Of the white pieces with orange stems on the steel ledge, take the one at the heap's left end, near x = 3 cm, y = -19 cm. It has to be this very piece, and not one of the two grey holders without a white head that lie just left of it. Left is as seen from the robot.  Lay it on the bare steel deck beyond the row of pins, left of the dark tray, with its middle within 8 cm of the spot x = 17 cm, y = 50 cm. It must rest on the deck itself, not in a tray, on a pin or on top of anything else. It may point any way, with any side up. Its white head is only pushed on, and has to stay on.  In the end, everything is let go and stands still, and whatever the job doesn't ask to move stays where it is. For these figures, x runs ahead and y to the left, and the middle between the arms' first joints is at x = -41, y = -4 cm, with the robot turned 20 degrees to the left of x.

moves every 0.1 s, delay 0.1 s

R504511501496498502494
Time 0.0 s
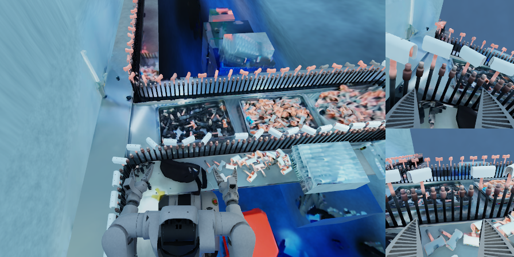C557 R550793375495536593600504504119e535751214 L425791373501535594594469511119e442750209

R509523501491495503494
R511528501487493503487
R510529501486491502491
R507526499486490500489e548548540
R506524498486490499493e555539542
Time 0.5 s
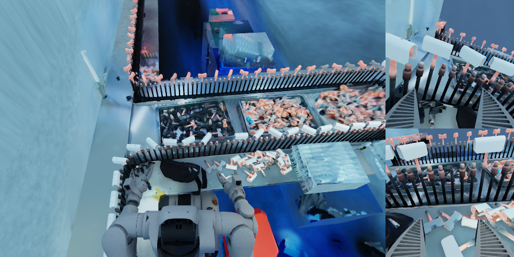C557 R555806373484555582599509514102e545767225 L425791373501535594594469511119e442750209

R504522495486489496489
R505519494486489495493
R504517491486490494491
R504514491486491493495
R506510494490494494500e572473521
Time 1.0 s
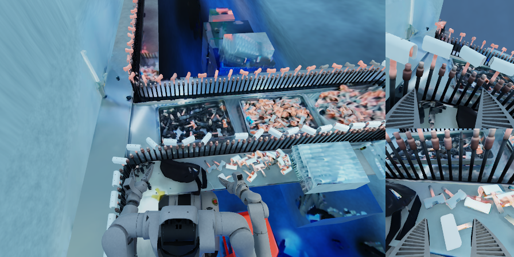C557 R556817369475573563596508528085e572777245 L425791373501535594594469511119e442750209

R507510491489494493494e569467525
R507510490489493492494e561466528
R507509490490493492500e546471527
R506505495495496495500
R503504496496497496495
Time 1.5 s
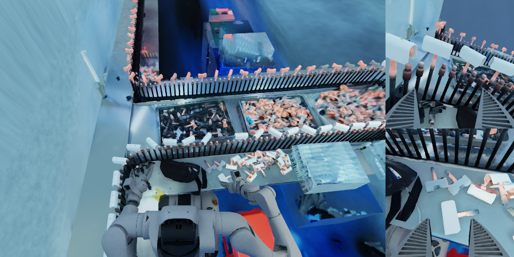C557 R557822365477585548593504537077e599764257 L425791373501535594594469511119e442750209

R501504495495498497495e523476512
R502503496495497496500e527468512
R502505494495497496500
R501505494495497496500
R501504495495497497500e518471513
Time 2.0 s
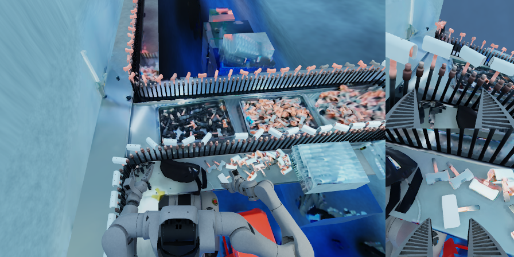C557 R557823363480589540591502541072e607755264 L425791373501535594594469511119e442750209

R501503496497498498500e515472506
R500504495
R499503496
hold
hold
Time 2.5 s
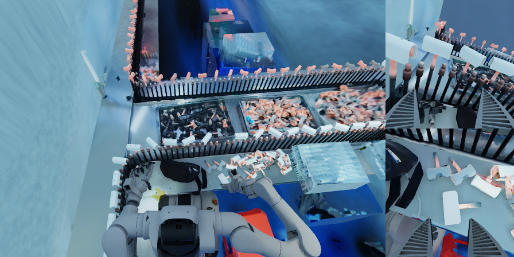C557 R558824362482591537590501543072e612748267 L425791373501535594594469511119e442750209

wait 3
R500509503500497500500
R500516506500495500500
R500515507500494500500
R500512507501495500500e506486504
R499509506501496500500e507483503
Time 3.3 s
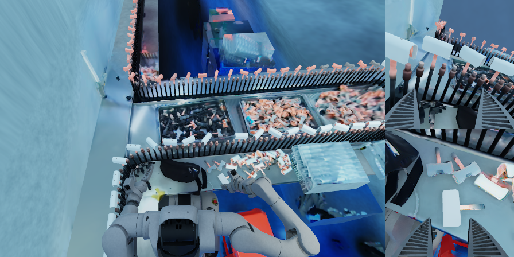C557 R558829364479591536588501548072e612748268 L425791373501535594594469511119e442750209

R499512499499497500500
R500509500499497500500
R500505500
R499505500500500500495
R499506500500500500495
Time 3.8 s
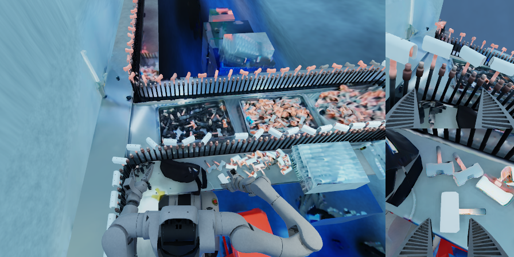C557 R557833365478591535585501552071e613744269 L425791373501535594594469511119e442750209

R499506502500500500492
R499506502499500500494
R500504502
R499501502501500500492
R499500501501500500495
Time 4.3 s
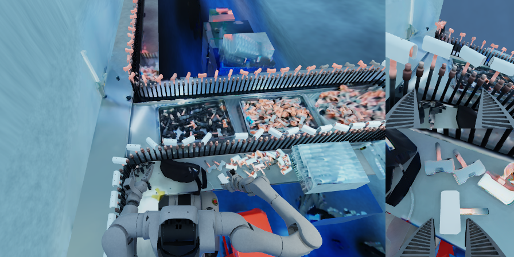C557 R557835366478591535586501552059e614743271 L425791373501535594594469511119e442750209

R499501500500500500492
R500501499500500500492
R499501499500500500492
R500500500500499500492
R500500500500499500492
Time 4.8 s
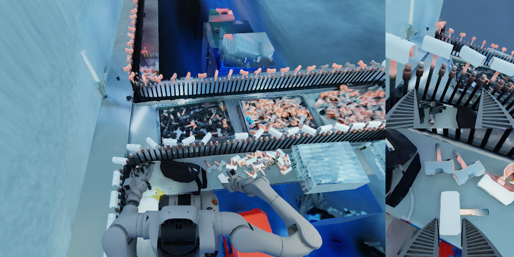C557 R557835366477591535586501552044e614744270 L425791373501535594594469511119e442750209

R501500500500500499492
R501500500500500499492
R499500499500500500495
R499500499500500500495
R500500500500500500506
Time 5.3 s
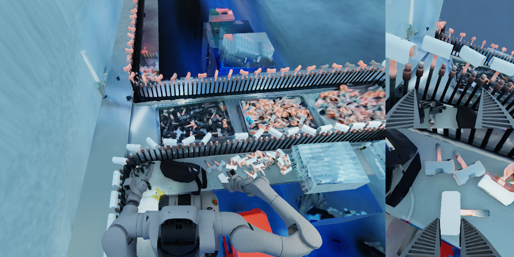C557 R557835366478591535586501552039e614744270 L425791373501535594594469511119e442749209

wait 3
R500488501 L500501490502497497500
R499475501 L500503481504494493500
R495466504505496505500 L503502470505493489500e498449480
R492464505509493510500 L507497466506494487500e490446481
R494478498506496509500e493497467 L506500472503496491500
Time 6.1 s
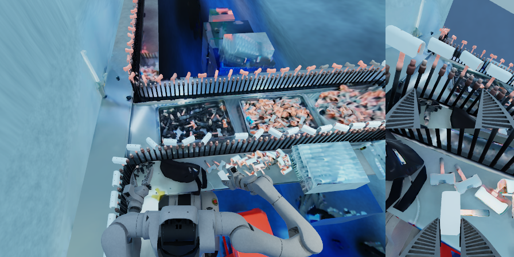C557 R556824368472588539583502556039e613744267 L427789366498527596589457514119e443736204

R490478499507496509500e493492469 L515488477503501489500
R485470501509493511500 L526473477505504485500e472457492
R482465504510493513500 L532467481503508485500e456457494
R482465507511493513500 L538466487501513486500
R482465509512492513500 L539466495499516488500
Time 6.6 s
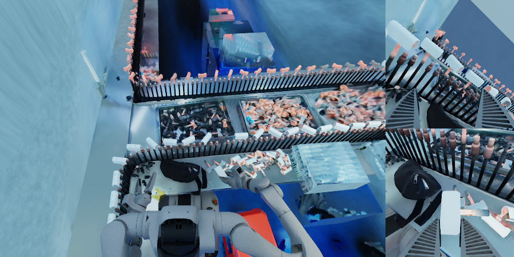C557 R548809370451574546575508566039e609744252 L438778356508519598577437506119e432717200

R482465510512492513500 L539471499498517489500
R479467511512493513500 L539473502497518489500
R478467513512493513500 L538476504497519490500
R478467514512493512500 L536479507497518491500
R480468514512493511500 L533481508497517492500
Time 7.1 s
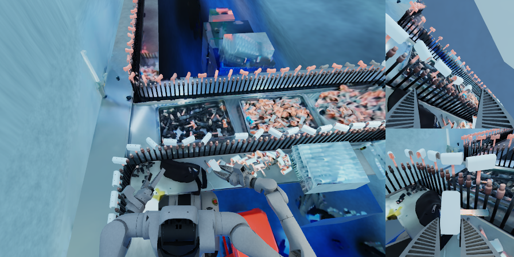C557 R537792374429550550562511578039e605747247 L454765358539518590562423489119e413713202

R486477510509495507500 L524486505499512495500
R486478510509495507500 L523489505499513496500e461527525
R479474510510493510500 L523491508496514495500e449527539
R485478510508495508500 L520492506498512496500
R485476511508495508500 L520493506498513496500
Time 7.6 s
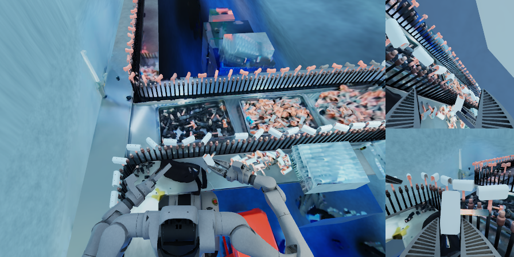C557 R527781378417530547552509585039e604753252 L465758362560517578550415480119e390726215

R479474511510494510500 L520493509496514494500
R484477510509495507500e497516516 L517495507498511497500
R484476510509495508500e496517519 L516496508498512497500
R479473511511494510500 L518495510495514494500
R485476511509495507500 L514496509497511497500
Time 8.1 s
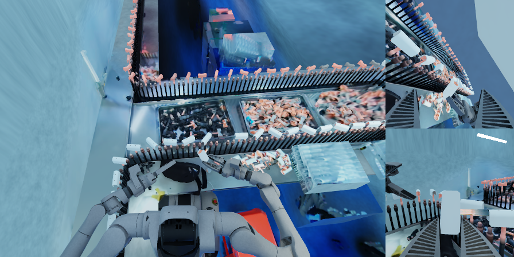C557 R517772381409510541542505591039e603760260 L473755366576514563536410477119e373729236

R484475511509495508500 L514496508497512496500
R478474510510494510500 L516495510495514493500
R485476510509496508500 L512496510497511496500
R485473511510496508500 L511495511497511496500
R478472510511494510500 L512493514494513493500
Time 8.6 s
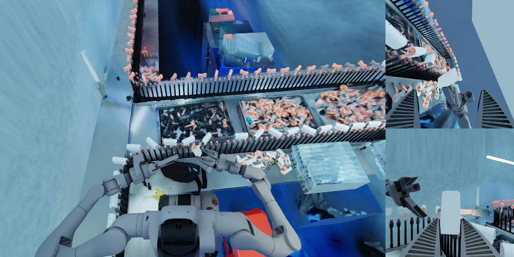C557 R507763384406492532533499595039e599768271 L479753371588510546523405477119e362725261

R485475510510495508500 L509495513496510496500
R485474510510496508500 L507491516497510495500
R480475508510495510500 L506487518495512492500e508480559
R483477507509496508500 L504489518497510495500e507494548
R489480507507497506500 L500474521501507495500e503507533
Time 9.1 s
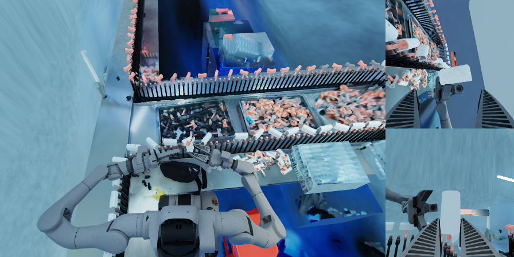C557 R496753387406473521524491597039e590779284 L483753377596503529508401485119e362717286

R490485504506497505500 L497464524503505495500e501516524
R492488503505498504500 L496463522503504495500e500524518
R494489502504499504500 L498466518503503495500e501527513
R495492501503499503500 L499473512503502496500
R495494501503499502500e500499508 L499485507501501497500
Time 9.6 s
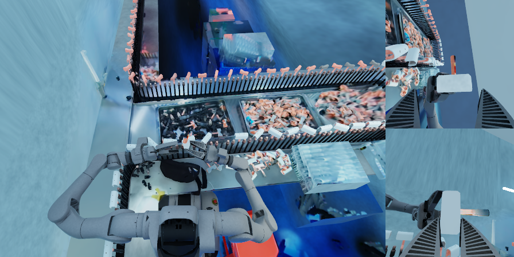C557 R491747388408464514521485597039e583783291 L481745384597497523500401485119e362725295

R496495501503499502500e503498508 L499490505e502521503
R499494502502499502500 L499493504500501499500e503524502
R499494501 L499493503499501497500
R498494500502499502500 L499493503
R498495500502499502500 L500494503500501499500
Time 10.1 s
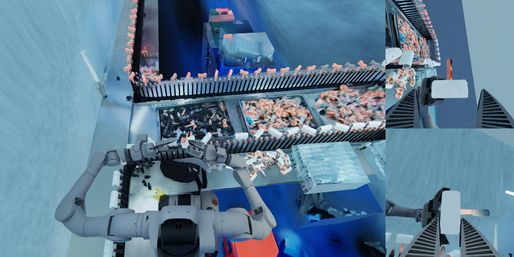C557 R489746388408462511519483597039e583783294 L481741387597494522497401485119e363733297

R499495501 L500497501e503511503
R500497500e504498501 L500497500e502510501
Re504497500 L500497499
R502498501
R502498501
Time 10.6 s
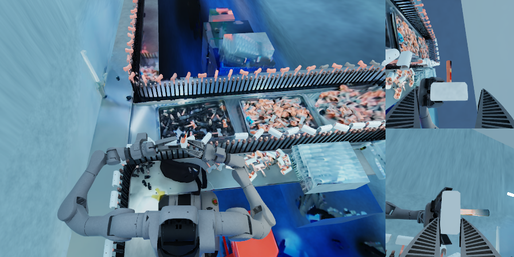C557 R488745388409460510518482597039e583783295 L481740388598494521497401485119e363735298

R501498501
R501498501
hold
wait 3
L508499502500500500495
L514499503500500500495
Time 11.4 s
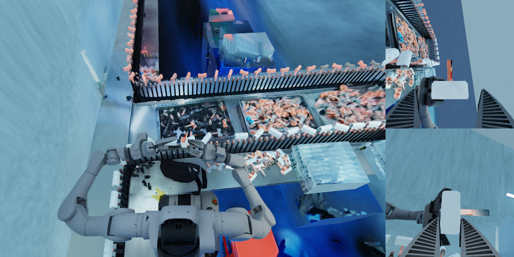C557 R489745388409460510519482597039e583783295 L481740387598494521497401485118e364736298

L515496504500500499492
L512495504501500499494
L510496504
L508498503
L507499503
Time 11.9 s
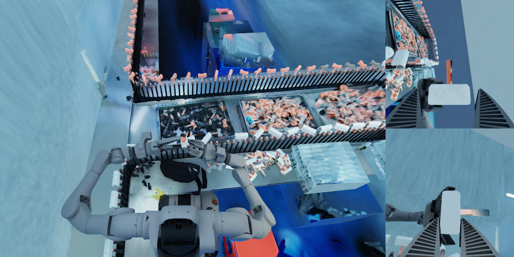C557 R489745388409460510519482597039e583783295 L487739389598493521496401485108e365738301

L507499502
L507499502
L507499502
L505498502
L503498502500500500495
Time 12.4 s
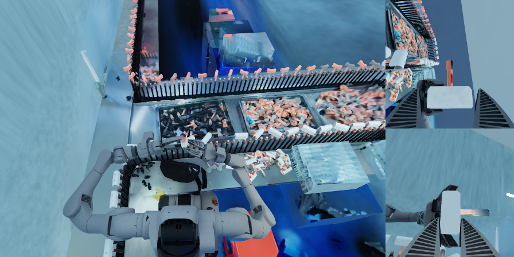C557 R489745388409460510519482597039e583783295 L490739389598493521496401485108e365739302

L501499502500500500495
L501499502500499500492
L501500501500499500492
L500500501500500500492
L499500501500500500492
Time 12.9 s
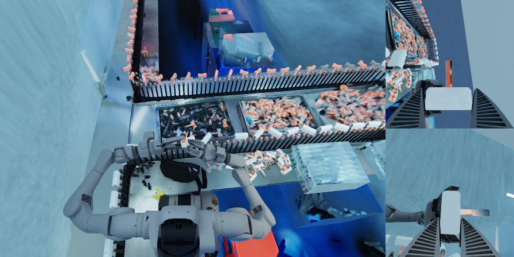C557 R489745388409460510519482597039e583783295 L490739390598493521496401485095e365739303

L500500500500500500492
L501500499500500500492
L501500499500500500492
L500500499500500500495
L500500499500500500495
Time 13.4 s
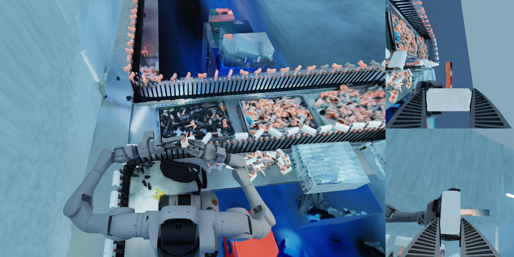C557 R489745388409460510519482597039e583783295 L490738390597493521496401485088e365739303

L500500499500500500506e501505500
Le501505500
hold
hold
hold
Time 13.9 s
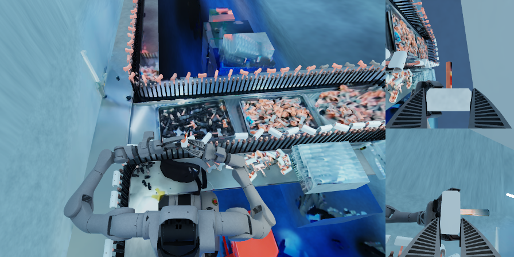C557 R489745388409460510519482597039e583783295 L490739390597493522497401485088e365740302

R500501499500500500519
R500501499500500500519
R500501499500500500513
hold
hold
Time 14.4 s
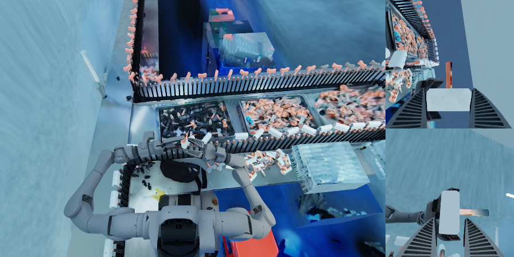C557 R489745388409460510519482597056e583783295 L490739390597493521496401485088e366740302

hold
hold
R507503498500500500516 L487500506
R514506497500500500516 L474500511501500501500
R519509497500503500509 L468498519506498504500
R520510496500505500500 L469499522510496506500
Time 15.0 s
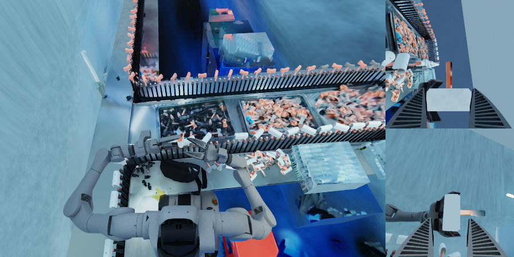C557 R492746387409460510519482596070e584782294 L484739392598494521498401484088e365739303

R519510495499505500500e513493482 L471498522510495507500
R517509494499506500500e514491478 L472500522508495508500
R515510493499508500500 L472501524507495508500
R515510493499509500500 L473500526507495508500
R513512491499509500500 L474500527507494509500
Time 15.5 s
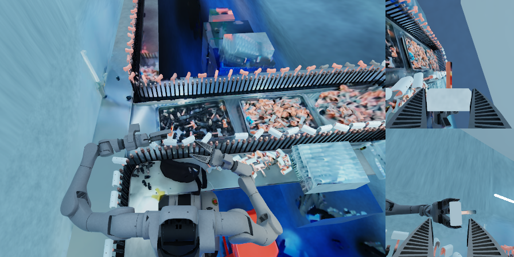C557 R501750386411459521530482594070e588780283 L469740403596504529512405471088e364735303

R513511490500509500500 L474500528506494509500
R512511489500508500500 L474502527505494509500
R510509491499507500500 L475504528505494510500
R508508492499506500500 L476507529504494511500
R507507493499505500500 L477506529504494511500e500483508
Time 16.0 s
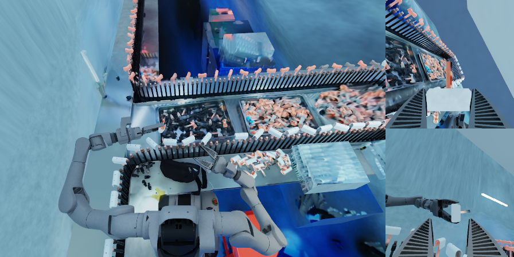C557 R507754382415460534543482588070e590778271 L456741416591516539530411466088e364730305

R504504496500503500500 L477506530504494511500e500483509
R502502499 L475505532504493511500
L476505531503493511500
L478509530502494512500
L479511529502495512500
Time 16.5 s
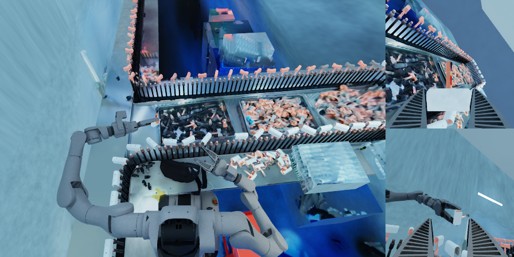C557 R508756380416460537546482587070e589777267 L444747429581532549551420468088e364724310

L480510529502495512500
L481513528501495512500
L481515527501495512500e504487514
L482515526501496512500e504485514
L479512527501495512500
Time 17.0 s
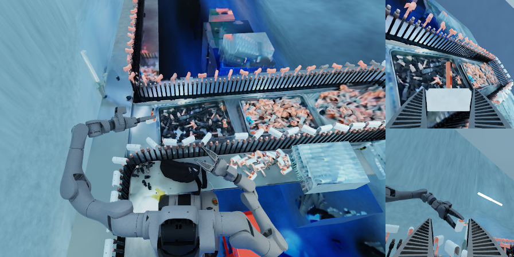C557 R509756380416460537547482587070e589777267 L434758441569548554569433473088e366721317

L481514526501496512500
L484520523500497512500
L486523521499497512500
L486525520499498512500e509488517
L486525518499498512500e509486516
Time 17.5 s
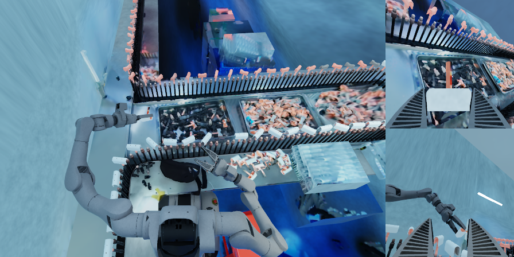C557 R509756380416460537546482587070e589777267 L425770452553563557583449479088e370718325

L484516520500498511500
L485521519499499511500
L489526515498500511500
L491527513498501511500
L491529511498501511500
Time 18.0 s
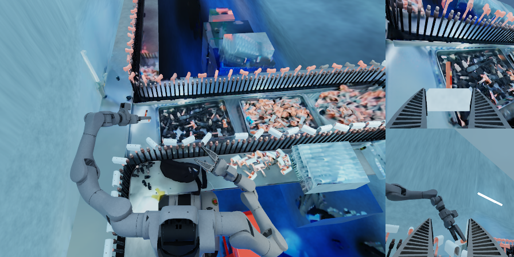C557 R509756380416460537547482587070e589777267 L417785459538575554592466483088e375715334

L491528510498501510500
L492529509498502510500e515491516
L492530509498503510500e517491517
L490522513500503510500
L492526510499504510500
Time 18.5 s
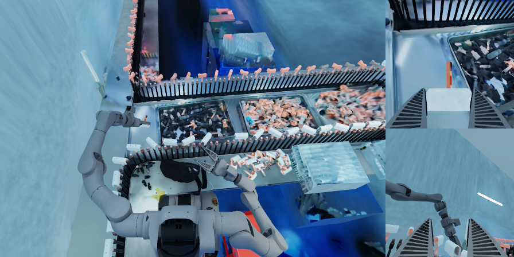C557 R509756380416460537547482587070e589777267 L411803462525584548597482481088e382713343

L494531506498505510500
L495529506498505509500
L496529505499504507500
L496530505499504506500
L496531502499504505500
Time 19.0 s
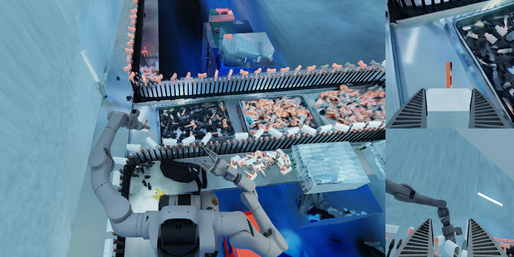C557 R509756380416460537547482587070e589777267 L407819463515589542597496475088e391714350

L499519502500502503500
L499516501
L497518500
L496518499
L497515499
